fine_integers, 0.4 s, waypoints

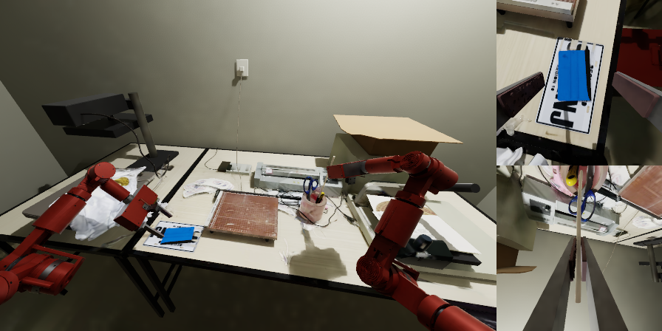R 675 -336 297, 79 14 -60, -21 98 -4, 5. L 573 350 97, 3 -52 -85, -100 -6 0, 94. Base. Camera 107 1 679, 85 0 -53, 0 -100 0
67459,-33610,29733,-2527,22015,672,529,57325,34986,9658,19685,-18627,5548,9400,0,0,0

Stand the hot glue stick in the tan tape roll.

68091,-33706,18276,-2586,22455,686,0,57336,34995,9666,19696,-18618,5568,9400,-2,-3,-1
